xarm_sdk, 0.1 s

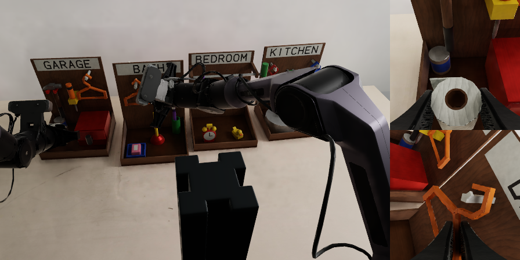R 511 75 151, 62 68 -38, 71 -29 64, 6. L 477 321 70, 87 1 -50, 1 -100 0, 42. Camera -132 -8 579, 76 -5 -65, -7 -100 0
right.set_servo_cartesian([511.2, 75.0, 151.4, 121.0, -41.9, 115.6])
right.set_gripper_position(52)
left.set_servo_cartesian([477.4, 320.8, 70.1, 179.8, -60.1, 0.7])
left.set_gripper_position(357)

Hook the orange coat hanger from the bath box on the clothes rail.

right.set_servo_cartesian([510.3, 77.3, 156.0, 120.7, -41.9, 116.1])
right.set_gripper_position(0)
left.set_servo_cartesian([477.5, 320.9, 69.9, 180.0, -60.2, 0.5])
left.set_gripper_position(258)
